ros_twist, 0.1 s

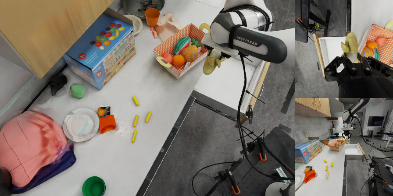R 599 -160 153, 0 0 -100, 95 31 0, 46. Camera 348 439 906, 34 -29 -89, -65 -76 0

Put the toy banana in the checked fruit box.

twist: {linear: {x: 0.020, y: 0.012, z: 0.002}, angular: {x: 0.02, y: -0.03, z: 0.12}}
gripper: {position: 0.007}
